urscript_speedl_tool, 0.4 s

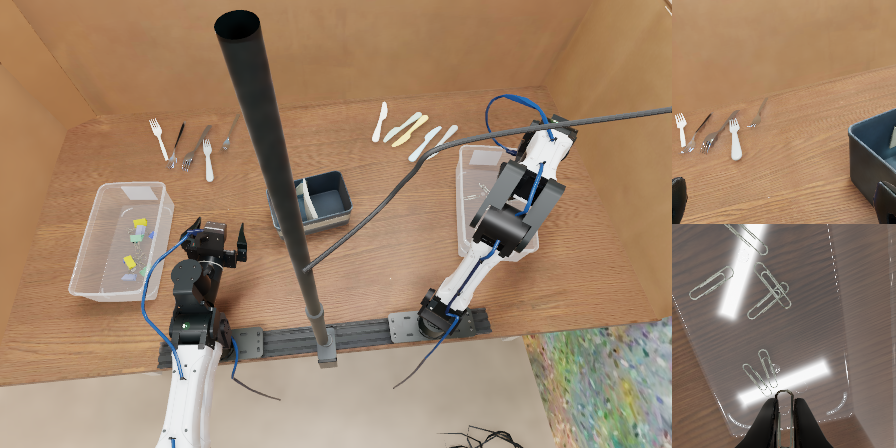R 418 841 510, 3 100 4, 94 -1 -33, 9. L -282 783 405, 5 12 99, 98 19 -7, 93. Camera 965, -2 89 46, 100 2 0

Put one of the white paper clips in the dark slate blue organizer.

speedl(in_tool([0.000, 0.000, 0.002, 0.01, 0.00, 0.00]), a=5) # right
rq_move(242) # right
speedl(in_tool([0.000, 0.000, 0.000, 0.00, 0.00, 0.00]), a=5) # left
rq_move(0) # left
